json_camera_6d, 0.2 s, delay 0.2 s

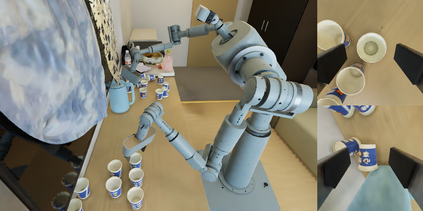R -270 -152 1450, -38 65 65, 83 55 -7, 66. L -117 239 868, -23 62 75, 74 -39 55, 83. Camera 813, 0 -83 -57
{"right": {"position": [-0.270, -0.152, 1.450], "rotation": [0.406, -0.517, 0.753, 0.831, 0.552, -0.069], "gripper": 0.066}, "left": {"position": [-0.117, 0.239, 0.868], "rotation": [-0.629, -0.686, 0.365, 0.741, -0.388, 0.548], "gripper": 0.083}}

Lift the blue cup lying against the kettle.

{"right": {"position": [-0.288, -0.136, 1.445], "rotation": [0.403, -0.517, 0.755, 0.832, 0.551, -0.067], "gripper": 0.064}, "left": {"position": [-0.117, 0.239, 0.868], "rotation": [-0.629, -0.686, 0.365, 0.741, -0.388, 0.548], "gripper": 0.083}}
